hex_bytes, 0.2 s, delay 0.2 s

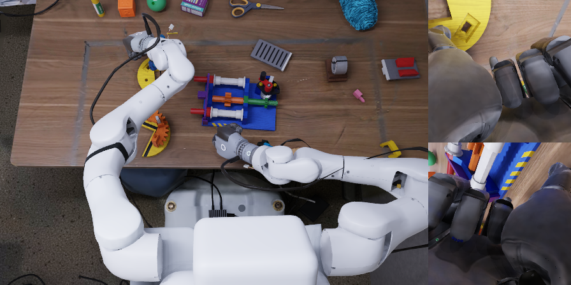R 65 1215 391, 27 71 65, 92 1 -39, 72, tips -66 -128 232, -65 -213 231, -25 -142 130, -7 -151 124, 12 -154 121. L -228 1216 670, -15 97 -19, -79 0 62, 69, tips -61 127 229, -63 208 228, -20 146 129, -1 148 123, 18 153 118. Camera 1279, 0 96 29, 100 0 0

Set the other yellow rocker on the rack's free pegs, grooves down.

8008008008008008003988008008008008008008008008008008008008008008007DD8098988008008003ED800800800800800800800800800800800800800800800
